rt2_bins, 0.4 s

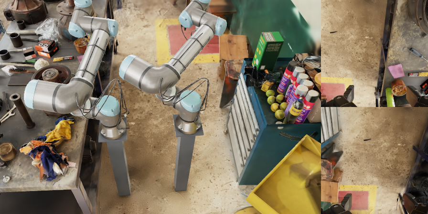R 372 -273 415, 47 2 -88, -2 100 2, 88. L 367 282 413, 46 0 -89, -2 100 -1, 88. Camera -1021 39 1317, 67 -6 -74, -9 -100 1

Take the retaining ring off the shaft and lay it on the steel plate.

0 201 186 140 129 97 178 0 128 128 128 128 128 128 0
